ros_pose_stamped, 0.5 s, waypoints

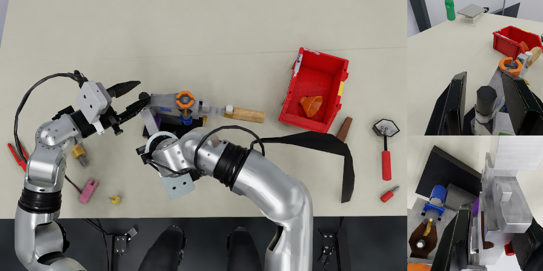R 296 89 117, 26 15 -96, -50 87 0, 31. L 377 132 197, 63 -76 -16, -77 -63 -3, 33. Camera 137 -6 823, 26 2 -97, 8 -100 0
right_pose: {position: {x: 0.2955, y: 0.0888, z: 0.1167}, orientation: {x: -0.256, y: 0.955, z: 0.038, w: 0.144}}
right_gripper: {position: 0.0306}
left_pose: {position: {x: 0.3774, y: 0.1318, z: 0.1970}, orientation: {x: 0.683, y: -0.335, z: 0.591, w: 0.268}}
left_gripper: {position: 0.0328}

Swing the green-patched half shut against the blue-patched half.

right_pose: {position: {x: 0.2844, y: 0.0831, z: 0.1575}, orientation: {x: -0.255, y: 0.956, z: 0.038, w: 0.142}}
right_gripper: {position: 0.0307}
left_pose: {position: {x: 0.3774, y: 0.1318, z: 0.1970}, orientation: {x: 0.684, y: -0.334, z: 0.591, w: 0.268}}
